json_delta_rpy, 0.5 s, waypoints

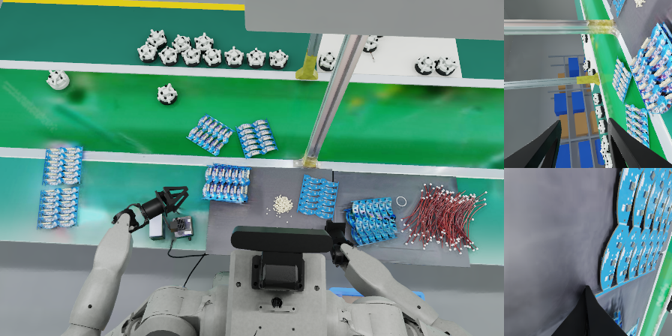R 348 -241 17, 65 3 -76, 76 4 65, 0. L 385 298 224, 57 -80 -18, -10 16 -98, 44. Camera 41 45 1424, 35 2 -94, 5 -100 0

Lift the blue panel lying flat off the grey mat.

{"right": {"position": {"x": 3.4, "y": 0.7, "z": -0.5}, "rotation": {"roll": 0.2, "pitch": -1.1, "yaw": -0.6}}, "left": {"position": {"x": -0.1, "y": 0.1, "z": 0.2}, "grip": 0.50}}
